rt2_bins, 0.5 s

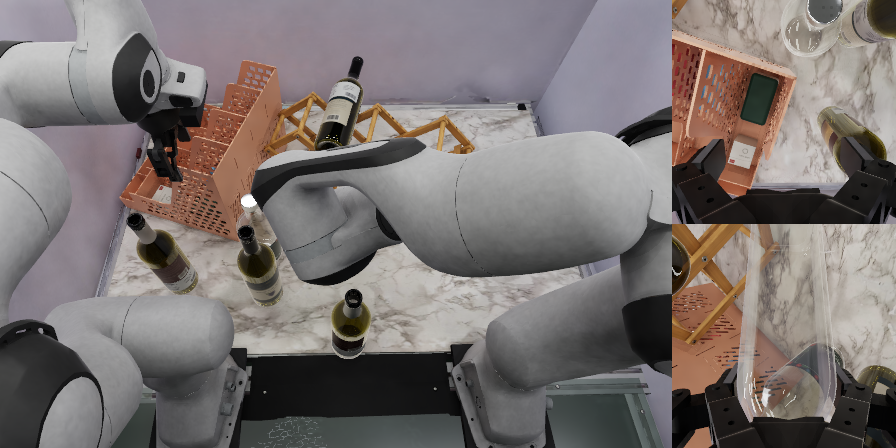R 268 64 219, 49 34 -80, -81 -18 -56, 60. L 334 310 315, 1 0 -100, -100 0 -1, 85. Camera -165 40 935, 50 -2 -87, -2 -100 1

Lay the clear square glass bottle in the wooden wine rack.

0 119 106 125 97 107 179 195 128 128 128 128 128 128 0
